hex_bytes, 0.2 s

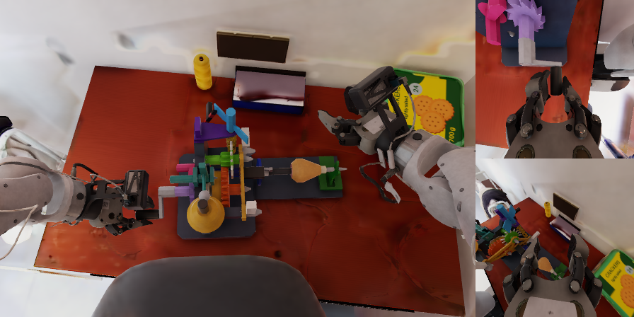R 173 561 324, -58 36 73, 78 0 62, 59. L -192 741 165, 66 75 2, 3 -1 -100, 21. Camera 852, 0 93 37, 100 0 0

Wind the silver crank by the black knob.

8008008008008008008357CA7D283E800800800FFF
